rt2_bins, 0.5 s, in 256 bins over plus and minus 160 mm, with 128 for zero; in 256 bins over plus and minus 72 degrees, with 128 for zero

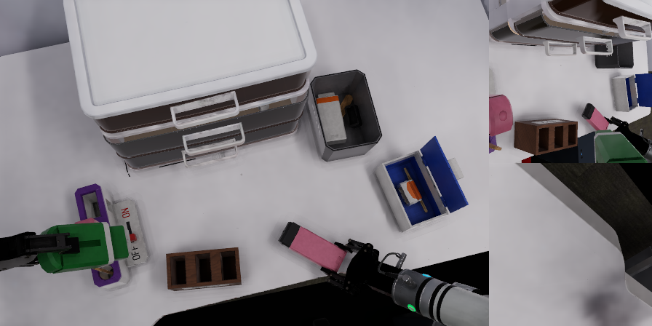R 213 -150 45, 48 53 -70, -74 67 0, 44. L 279 231 336, -1 -71 -71, -1 -71 71, 33. Camera 159 27 978, 27 -6 -96, -21 -98 0

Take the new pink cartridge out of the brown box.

0 129 128 112 130 126 128 255 128 128 128 128 128 128 255
